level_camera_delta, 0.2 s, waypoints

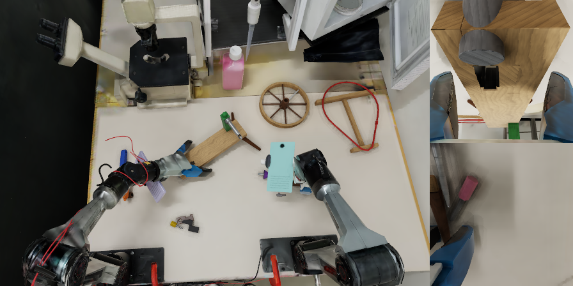R 281 966 190, 13 99 7, 12 -9 99, 32. L -68 952 271, 52 78 36, -56 -1 83, 106. Camera 984, -1 95 32, 100 1 0

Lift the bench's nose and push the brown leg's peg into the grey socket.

R500503497499502500499 L500500500500500500499
